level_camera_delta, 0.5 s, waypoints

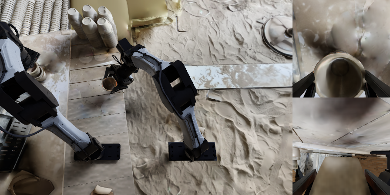R -169 740 295, -73 55 -41, 54 9 -84, 67. L -517 687 362, -34 93 11, 33 1 95, 68. Camera 1294, 0 95 30, 100 0 0

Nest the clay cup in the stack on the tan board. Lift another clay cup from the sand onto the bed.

R504530496495500497497 L500528498500501498498
